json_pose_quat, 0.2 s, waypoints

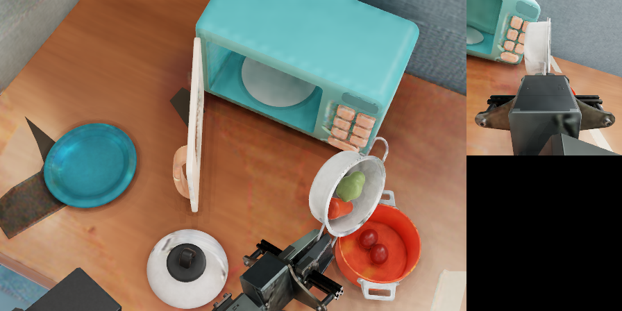R 307 -76 76, 95 -26 -19, -16 -89 42, 2. Camera 82 -108 768, 36 20 -91, 49 -87 0
{"arm": {"position": [0.307, -0.076, 0.076], "rotation": [0.222, 0.767, 0.066, 0.599], "gripper": 0.002}}

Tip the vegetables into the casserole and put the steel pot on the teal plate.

{"arm": {"position": [0.310, -0.081, 0.071], "rotation": [0.145, 0.767, -0.030, 0.624], "gripper": 0.000}}
